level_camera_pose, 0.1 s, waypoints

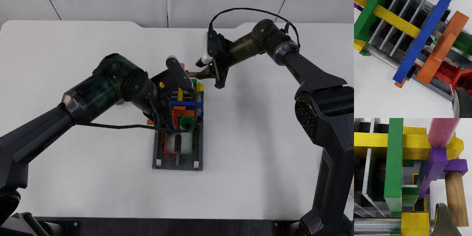R 70 724 454, -67 74 3, 5 0 100, 34. L -27 621 274, 27 95 15, 50 -1 -87, 9. Camera 858, 0 92 38, 100 0 0
R517681363433574503505500600034 L493655318527595515550499413009

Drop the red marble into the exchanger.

R518681363434575503505500600034 L495657316528595517551500414000
